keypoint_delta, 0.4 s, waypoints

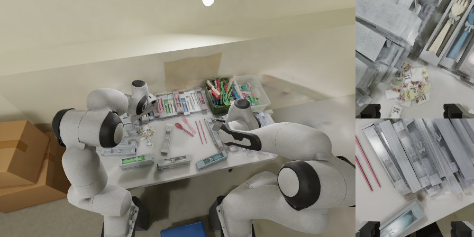R 272 950 514, 1 100 -1, 97 -1 -25, 69. L -226 1000 673, -6 100 -7, 76 9 65, 62. Camera 1148, -1 84 55, 100 2 0

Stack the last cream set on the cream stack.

R500500500496500501504500499 L471520612510502478466498545
